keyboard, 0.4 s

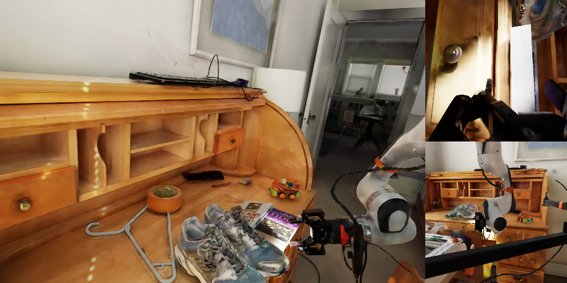R 291 444 661, -98 19 5, -18 -98 12, 69. Camera 456, 3 26 97, 99 -10 0

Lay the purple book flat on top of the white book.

> x4
